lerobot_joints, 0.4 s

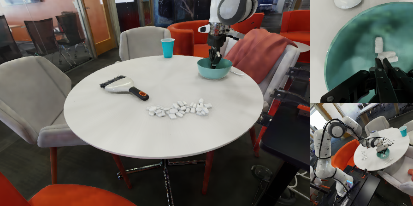R joints -29 42 9 -120 -20 160 -47, 530 -153 40, -1 0 -100, -68 73 1, 7. Camera 184 625 371, 60 -58 -55, -73 -68 -7
{"j1.pos": -28.5, "j2.pos": 42.3, "j3.pos": 9.5, "j4.pos": -119.9, "j5.pos": -20.0, "j6.pos": 160.3, "j7.pos": -47.0, "grip.pos": 8}

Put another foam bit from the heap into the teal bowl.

{"j1.pos": -28.8, "j2.pos": 43.2, "j3.pos": 9.5, "j4.pos": -119.3, "j5.pos": -20.8, "j6.pos": 161.3, "j7.pos": -48.0, "grip.pos": 0}
